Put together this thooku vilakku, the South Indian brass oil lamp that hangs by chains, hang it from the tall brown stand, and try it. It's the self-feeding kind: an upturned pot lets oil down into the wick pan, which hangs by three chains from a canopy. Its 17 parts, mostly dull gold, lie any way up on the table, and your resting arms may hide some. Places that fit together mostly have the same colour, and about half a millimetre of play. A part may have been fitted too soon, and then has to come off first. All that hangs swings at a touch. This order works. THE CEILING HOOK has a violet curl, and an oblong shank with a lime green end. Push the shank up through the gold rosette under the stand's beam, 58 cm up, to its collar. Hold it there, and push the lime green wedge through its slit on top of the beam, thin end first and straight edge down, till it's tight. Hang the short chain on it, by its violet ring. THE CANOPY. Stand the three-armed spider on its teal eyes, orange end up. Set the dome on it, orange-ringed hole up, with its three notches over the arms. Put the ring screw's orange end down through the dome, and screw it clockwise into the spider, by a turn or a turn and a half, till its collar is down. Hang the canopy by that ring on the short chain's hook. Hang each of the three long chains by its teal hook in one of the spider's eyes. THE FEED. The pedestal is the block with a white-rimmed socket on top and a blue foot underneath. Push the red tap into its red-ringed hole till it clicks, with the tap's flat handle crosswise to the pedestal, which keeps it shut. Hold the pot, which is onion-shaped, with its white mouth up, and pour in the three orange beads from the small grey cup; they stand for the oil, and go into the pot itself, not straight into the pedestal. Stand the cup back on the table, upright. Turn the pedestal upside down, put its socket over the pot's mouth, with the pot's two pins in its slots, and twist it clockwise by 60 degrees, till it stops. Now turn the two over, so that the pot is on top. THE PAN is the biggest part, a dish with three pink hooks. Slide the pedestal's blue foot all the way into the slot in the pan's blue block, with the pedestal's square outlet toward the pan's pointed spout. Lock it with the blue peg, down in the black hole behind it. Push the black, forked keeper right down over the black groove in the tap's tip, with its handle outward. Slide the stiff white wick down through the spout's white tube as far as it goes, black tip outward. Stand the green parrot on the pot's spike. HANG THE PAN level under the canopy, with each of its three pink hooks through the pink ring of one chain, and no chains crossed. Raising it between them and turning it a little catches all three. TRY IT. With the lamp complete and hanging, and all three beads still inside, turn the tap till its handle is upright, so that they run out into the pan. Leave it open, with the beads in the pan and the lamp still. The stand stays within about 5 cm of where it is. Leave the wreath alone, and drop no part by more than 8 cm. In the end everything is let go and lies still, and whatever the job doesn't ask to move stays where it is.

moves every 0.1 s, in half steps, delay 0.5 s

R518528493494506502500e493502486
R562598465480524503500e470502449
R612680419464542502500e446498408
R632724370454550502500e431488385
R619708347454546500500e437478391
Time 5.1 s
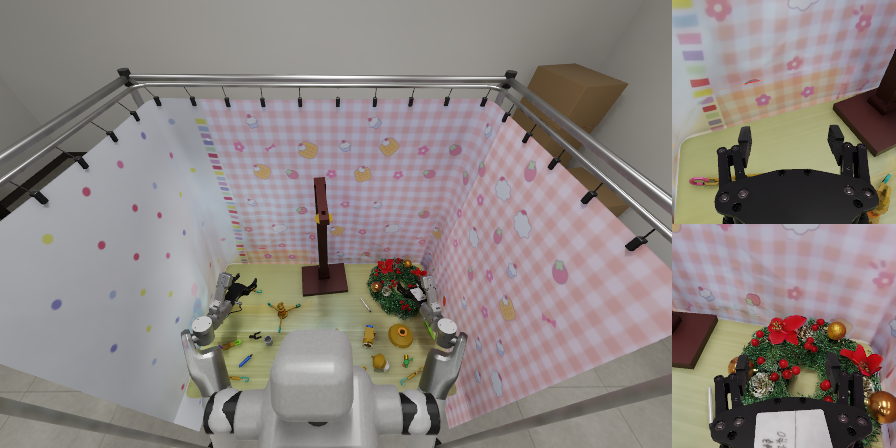C547 R581742395474529592596499527070e574768272 L419739394525525594596503474070e425767272

R578640375466532500500e455480426
R531560439484514501500e479490467
R507514484
hold
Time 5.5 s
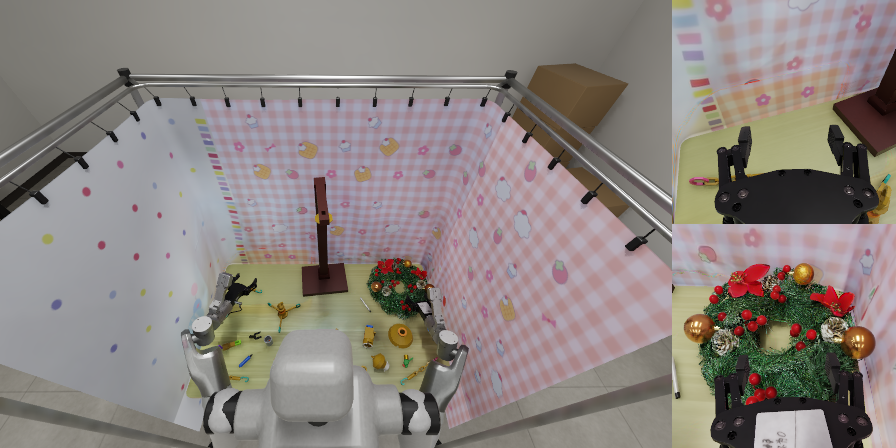C547 R597766385493544590600502507070e569767262 L419739394525525594596503474070e425767272

hold
hold
R500502498500500500468
R500502498500500500468
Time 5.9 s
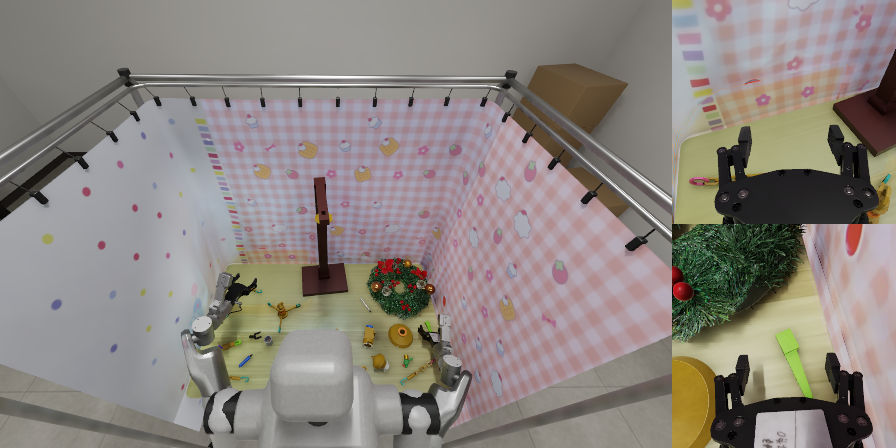C547 R610789366509560579599502488070e561764249 L419739394525525594596503474070e425767272

R500502500500500500478
R500500500500500500494
hold
hold
hold
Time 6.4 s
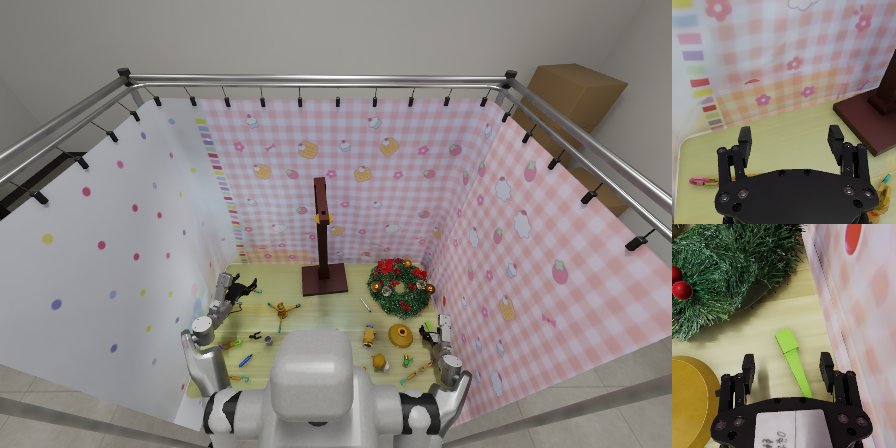C547 R610789366509560579599501488052e561764249 L419739394525525594596503474070e425767272

R499510514
R501520528502500498500
R498524536
R498522534e521504515
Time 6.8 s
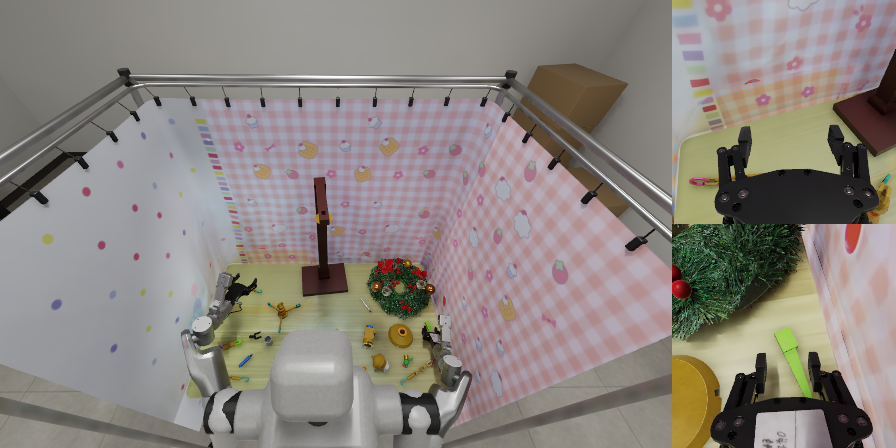C547 R610789366509560579599501488038e561764249 L419739394525525594596503474070e425767272

R501518532e528502511
R503518530
R501510520
R500504508
R502504500498500498470
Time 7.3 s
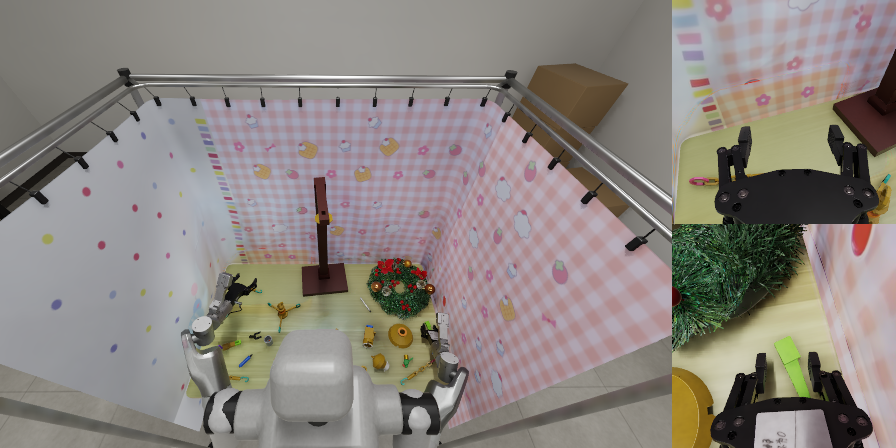C547 R610793370510560580599501487038e561766252 L419739394525525594596503474070e425767272

R502504500498500498470
R498504500498498500480
R498504500498498500483
R500504500498500500483
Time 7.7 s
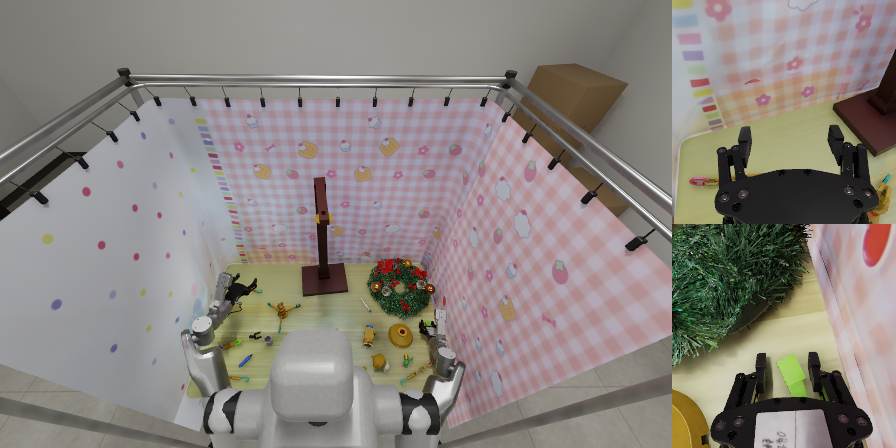C547 R611795375509559580599501488038e564766254 L419739394525525594596503474070e425767272

R500502500500500500483
R500468498
R500432498
R506440504
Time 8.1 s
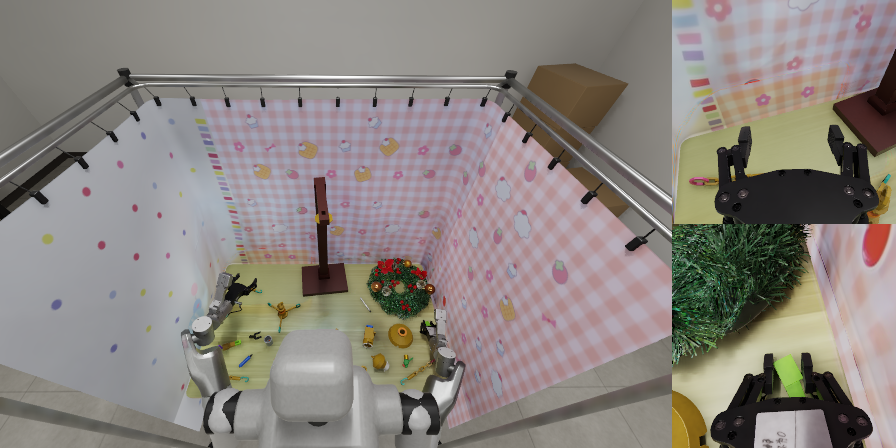C547 R611795375510559580599500488025e564766254 L419739394525525594596503474070e425767272

R506470506
R502492502
R502492502
R502492502
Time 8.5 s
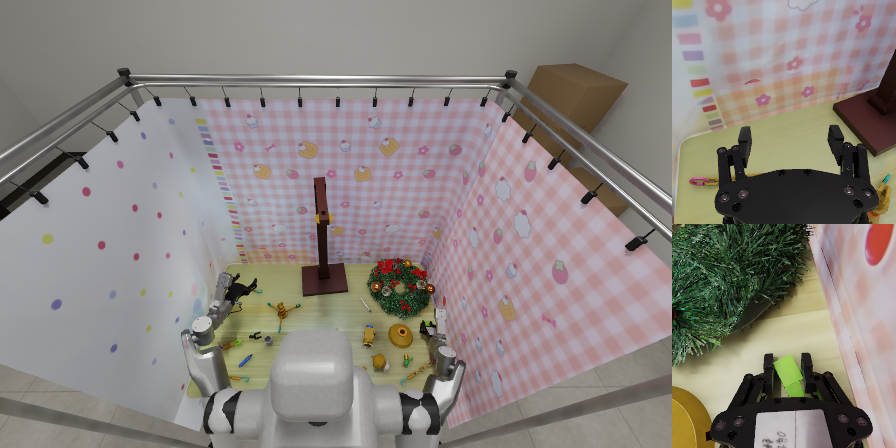C547 R610793374509561579599502488025e565766254 L419739394525525594596503474070e425767272

R502492502
R504494502
R502496502
hold
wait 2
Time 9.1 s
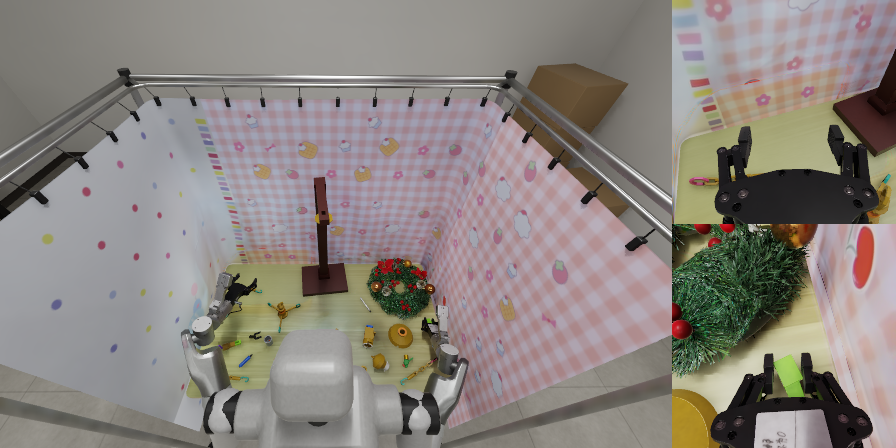C547 R610788375509560580599501488025e567766255 L419739394525525594596503474070e425767272

R472490501500490502490
R442482503498480506490
R428480503498476506490
R454488500498484504490
R452490498498484504490
R438486501498478506490
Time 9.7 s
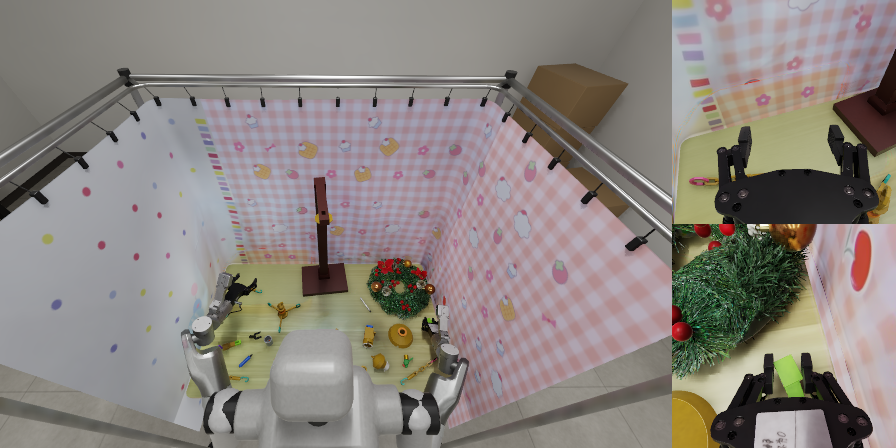C547 R610787375508559580599501489025e567766255 L419739394525525594596503474070e425767272

R426482503500476506490
R454490500500486504490
R450494500498484504490
R436492499498478504490
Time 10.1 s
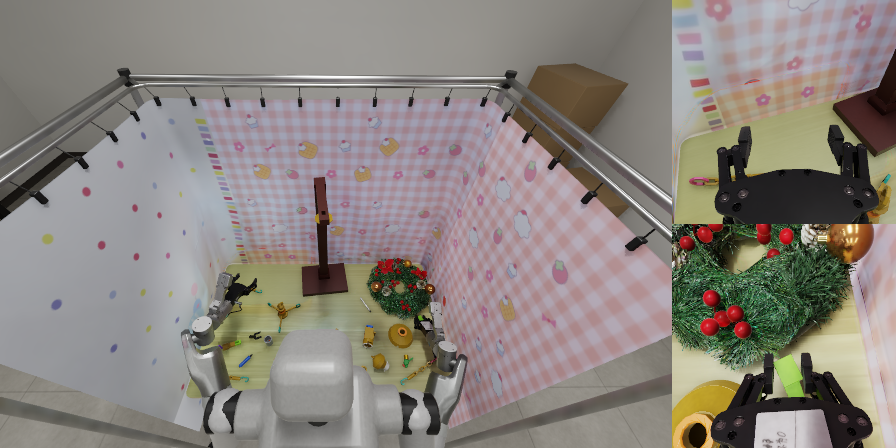C547 R599783376495560580600504502025e571765253 L419739394525525594596503474070e425767272

R426488501500474504490
R454494500500484502490
R452494502502484502490
R434492503502478504490
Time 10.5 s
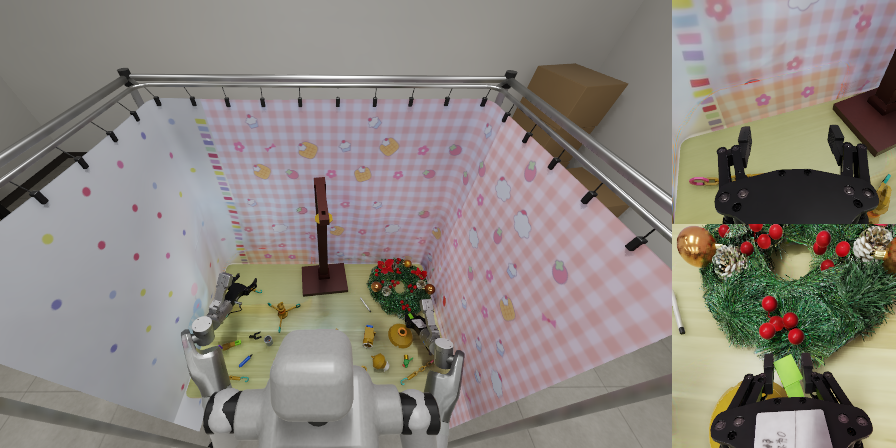C547 R587780376483560578598508515025e574764253 L419739394525525594596503474070e425767272

R422492503502474504490
R452494502502484502490
R452496500502484500490e520494507
R436496501502478500490e525494513
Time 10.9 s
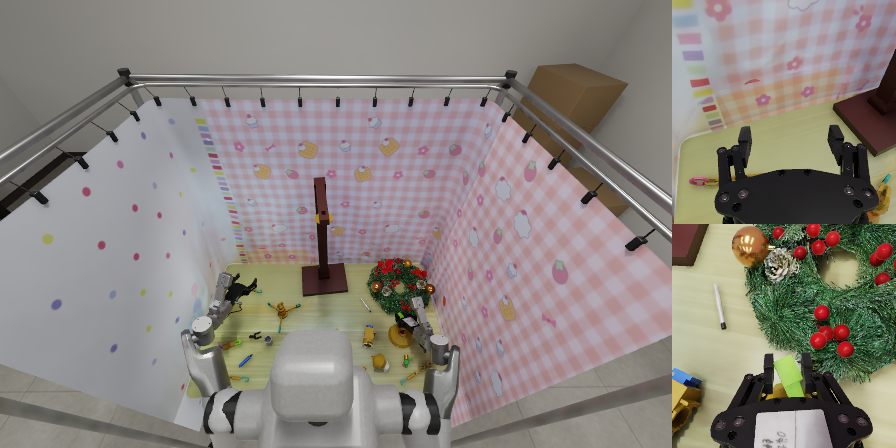C547 R576778376471559575595510529025e577763254 L419739394525525594596503474070e425767272

R424496501502474502490
R450498500500484502490
R452500500500484500490
R436500499502478500490
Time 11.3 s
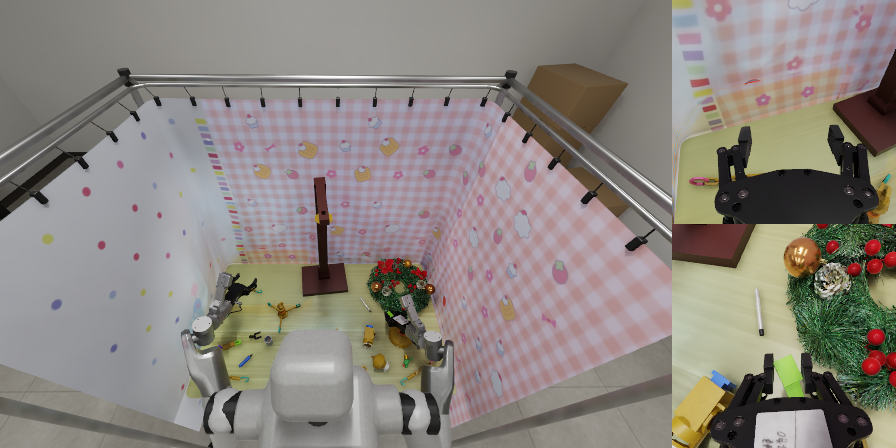C547 R564776377459557571590512542025e580763255 L419739394525525594596503474070e425767272

R424500501504474500490
R452502500502484500490
R452504500500484500490
R438504499502478500490
